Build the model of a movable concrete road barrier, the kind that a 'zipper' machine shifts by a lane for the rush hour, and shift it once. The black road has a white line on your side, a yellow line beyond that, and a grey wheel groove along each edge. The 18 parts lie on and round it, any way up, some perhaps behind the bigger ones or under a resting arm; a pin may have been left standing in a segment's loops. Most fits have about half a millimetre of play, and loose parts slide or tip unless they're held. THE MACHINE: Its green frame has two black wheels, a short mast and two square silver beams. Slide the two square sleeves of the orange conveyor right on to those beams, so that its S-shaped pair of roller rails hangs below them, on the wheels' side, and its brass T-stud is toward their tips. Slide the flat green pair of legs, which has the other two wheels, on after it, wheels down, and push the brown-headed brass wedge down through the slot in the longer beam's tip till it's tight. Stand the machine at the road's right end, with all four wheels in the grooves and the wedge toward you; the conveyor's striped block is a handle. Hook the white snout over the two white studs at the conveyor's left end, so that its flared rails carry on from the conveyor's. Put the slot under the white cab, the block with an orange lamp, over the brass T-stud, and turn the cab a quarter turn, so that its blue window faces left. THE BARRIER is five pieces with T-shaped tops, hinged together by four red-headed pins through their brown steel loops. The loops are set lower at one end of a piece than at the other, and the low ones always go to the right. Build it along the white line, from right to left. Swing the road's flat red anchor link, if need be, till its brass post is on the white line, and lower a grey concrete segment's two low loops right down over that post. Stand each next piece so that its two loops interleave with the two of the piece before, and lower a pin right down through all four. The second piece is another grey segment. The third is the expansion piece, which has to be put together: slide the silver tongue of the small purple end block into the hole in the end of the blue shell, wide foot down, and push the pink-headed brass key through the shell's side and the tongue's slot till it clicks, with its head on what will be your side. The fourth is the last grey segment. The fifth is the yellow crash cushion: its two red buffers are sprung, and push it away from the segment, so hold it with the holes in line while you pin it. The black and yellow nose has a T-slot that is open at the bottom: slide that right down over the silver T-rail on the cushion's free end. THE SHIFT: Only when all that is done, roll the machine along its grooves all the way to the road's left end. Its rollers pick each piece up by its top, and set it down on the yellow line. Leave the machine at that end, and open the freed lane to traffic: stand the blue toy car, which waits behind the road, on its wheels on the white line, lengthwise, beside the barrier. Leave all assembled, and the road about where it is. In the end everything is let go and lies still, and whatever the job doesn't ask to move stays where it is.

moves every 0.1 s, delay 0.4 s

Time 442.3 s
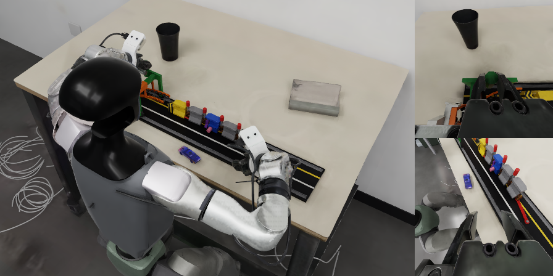C547 R522712424461566565585499552041e529672352 L454704517543563565583500445018e410677451

L498499501
L498500501
L498500501
hold
hold
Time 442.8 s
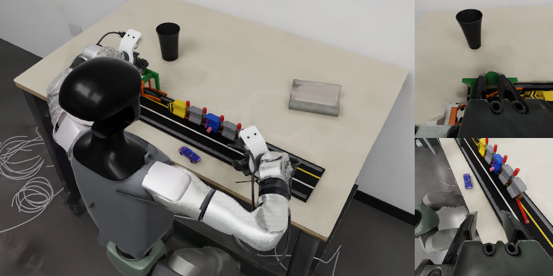C547 R522712424461566565585499552041e529672352 L452704518543563565583500445018e409677451

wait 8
R485497498496499497500 L500499501
R471495497493499494500 L501499501
R458493495491499493500 L500499502
R468497495492500495500
R470506499490498496500 L500499501501500500518
R469512506488497495500 L501499501501500500518
R462517509485496495500 L501499501502500500515
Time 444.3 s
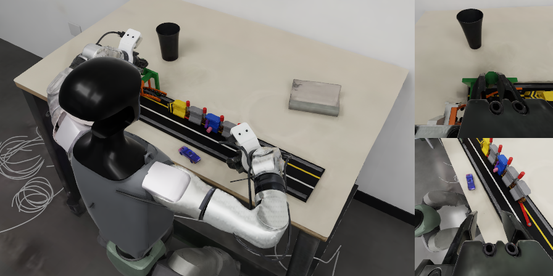C547 R515710425465571561584496554041e530671355 L452704518543563564584499445018e410677451

R476517500486498496500 L502494503503500499500
R483522504487497496500 L501493503503500499500
R487525513488495494500 L501495501
R479527523488492494500 L501496501
R492522515490496493500 L501496501
